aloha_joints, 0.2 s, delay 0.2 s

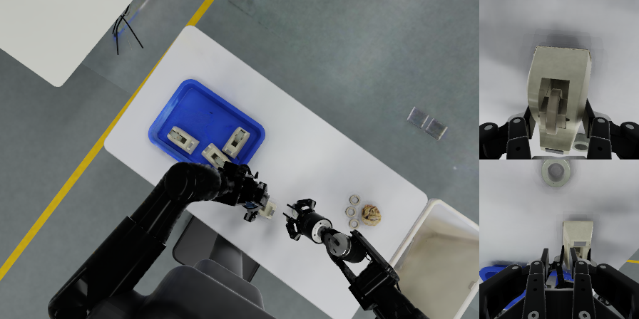R joints 70 -21 -25 80 50 -13 -22, 281 -70 128, -6 42 -91, -99 -13 0, 29. L joints -73 -11 47 -63 84 -9 -12, 234 10 48, -11 -36 -93, 97 15 -17, 50. Camera 306 148 1003, 3 2 -100, 56 -83 0
[-1.266, -0.190, 0.819, -1.093, 1.474, -0.149, -0.214, 0.57, 1.224, -0.365, -0.432, 1.389, 0.874, -0.227, -0.391, 0.33]

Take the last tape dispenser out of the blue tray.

[-1.179, -0.183, 0.730, -1.009, 1.600, -0.206, -0.250, 0.10, 1.224, -0.365, -0.432, 1.389, 0.874, -0.227, -0.391, 0.34]
